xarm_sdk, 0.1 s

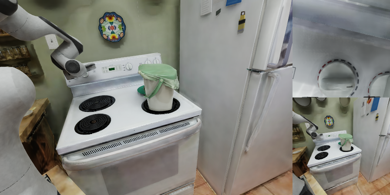R 550 535 206, 56 76 -33, -83 51 -23, 42. Camera 33 -436 438, 70 57 -43, 59 -80 -9
arm.set_servo_cartesian([550.1, 534.9, 206.3, -144.9, 66.5, -88.8])
arm.set_gripper_position(458)

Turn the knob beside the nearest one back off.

arm.set_servo_cartesian([552.4, 524.3, 202.6, -136.8, 63.1, -78.4])
arm.set_gripper_position(473)
